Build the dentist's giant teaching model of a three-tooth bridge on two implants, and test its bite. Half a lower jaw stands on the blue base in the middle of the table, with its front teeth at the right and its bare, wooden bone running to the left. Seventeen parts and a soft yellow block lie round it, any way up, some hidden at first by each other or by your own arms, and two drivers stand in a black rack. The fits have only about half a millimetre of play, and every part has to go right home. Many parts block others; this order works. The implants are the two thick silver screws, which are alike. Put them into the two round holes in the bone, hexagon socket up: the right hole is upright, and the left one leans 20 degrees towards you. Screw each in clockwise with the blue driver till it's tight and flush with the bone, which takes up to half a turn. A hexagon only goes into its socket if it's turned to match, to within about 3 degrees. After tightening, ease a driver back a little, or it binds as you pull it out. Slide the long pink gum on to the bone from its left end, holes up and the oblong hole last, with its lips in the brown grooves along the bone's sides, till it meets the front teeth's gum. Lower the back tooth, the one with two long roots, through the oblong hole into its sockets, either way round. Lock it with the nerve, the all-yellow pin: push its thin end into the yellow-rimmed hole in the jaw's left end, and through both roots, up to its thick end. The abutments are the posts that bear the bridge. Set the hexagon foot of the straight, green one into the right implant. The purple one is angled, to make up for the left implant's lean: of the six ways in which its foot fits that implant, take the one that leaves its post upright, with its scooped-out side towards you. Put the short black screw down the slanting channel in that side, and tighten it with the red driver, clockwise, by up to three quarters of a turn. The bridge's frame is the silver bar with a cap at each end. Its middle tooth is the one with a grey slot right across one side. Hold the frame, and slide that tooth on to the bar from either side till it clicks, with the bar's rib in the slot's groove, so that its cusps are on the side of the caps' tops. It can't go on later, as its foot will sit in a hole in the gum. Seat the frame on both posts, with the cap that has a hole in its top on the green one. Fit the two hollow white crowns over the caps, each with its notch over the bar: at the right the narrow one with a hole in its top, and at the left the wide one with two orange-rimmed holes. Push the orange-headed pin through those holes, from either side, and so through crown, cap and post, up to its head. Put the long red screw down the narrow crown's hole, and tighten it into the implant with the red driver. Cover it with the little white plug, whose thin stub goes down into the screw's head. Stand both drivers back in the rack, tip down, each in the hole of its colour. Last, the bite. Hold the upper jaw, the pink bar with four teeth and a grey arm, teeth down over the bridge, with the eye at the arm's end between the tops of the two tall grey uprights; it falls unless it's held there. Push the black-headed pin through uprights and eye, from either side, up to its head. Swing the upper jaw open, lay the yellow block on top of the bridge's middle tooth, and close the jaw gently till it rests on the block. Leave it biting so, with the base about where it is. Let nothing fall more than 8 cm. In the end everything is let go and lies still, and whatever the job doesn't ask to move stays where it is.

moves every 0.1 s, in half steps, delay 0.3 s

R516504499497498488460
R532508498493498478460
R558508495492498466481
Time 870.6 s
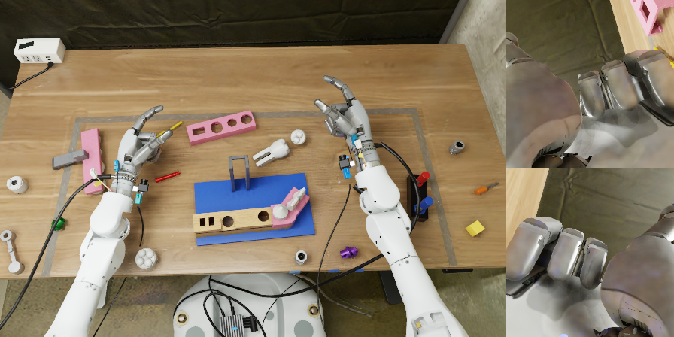C565 R541708392409482537472460413095e586705251 L448722380590486541468540586095e413703241

R571512492490496459500
R595514489489496451500
R611514488487494445500
R625514489485494445500
R629514489487496445500
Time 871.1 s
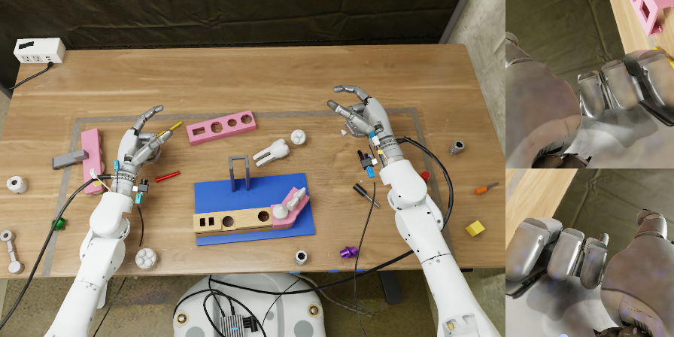C565 R553711391407509535464462415049e600697249 L448722380590486541468540586095e413703241

R629518489487496447500
R629522487485496447500
R633522489487496447500
R629520491487494449500
R627528491485496451500
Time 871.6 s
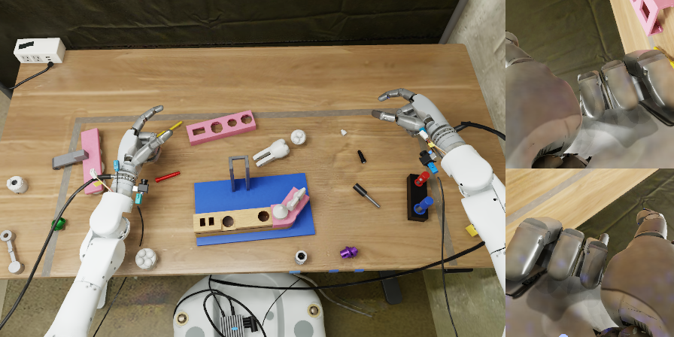C565 R580716388418551527453470417049e616681248 L448722380590486541468540586095e413703241

R625528493487496449500
R621532492487496447500
R619536492487496447500e495492526
R604540494487496449500e491502528
R590546497486496453500
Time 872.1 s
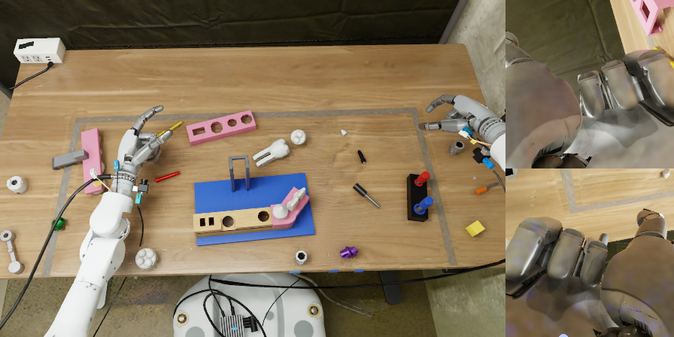C565 R612724385450585515446483417049e622667251 L448722380590486541468540586095e413703241

R564546497488496461500
R548542499490496467500
R522542501495498484500
R502542502
R496528500
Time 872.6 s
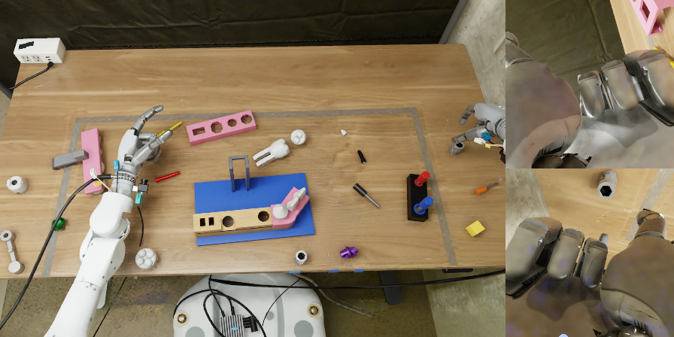C565 R639737382495600501445498416049e620666257 L448722380590486541468540586095e413703241

R498512500
hold
hold
hold
hold
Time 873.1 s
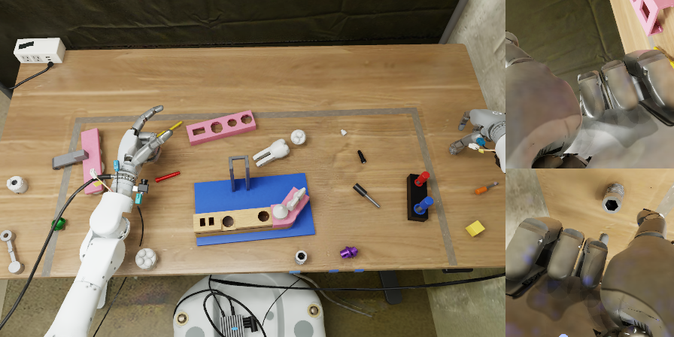C565 R641743382499600500446499416049e618669260 L448722380590486541468540586095e413703241

R510510499
R522520499
R524530497
R518532501
R508532500
R504532500
R500526502
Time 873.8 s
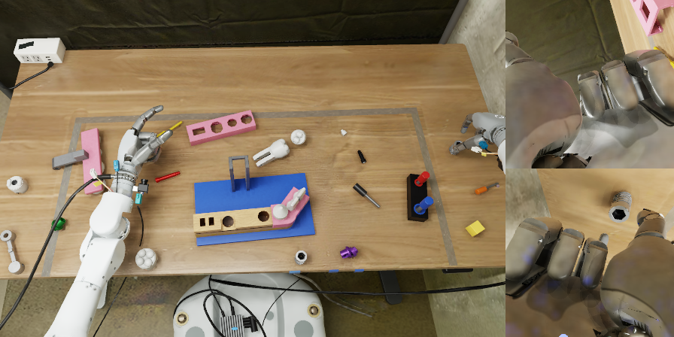C565 R644747382500600500446500416049e616670262 L448722380590486541468540586095e413703241

R500520500
R498508502
hold
R500500500500500498460
R502500500500500498460
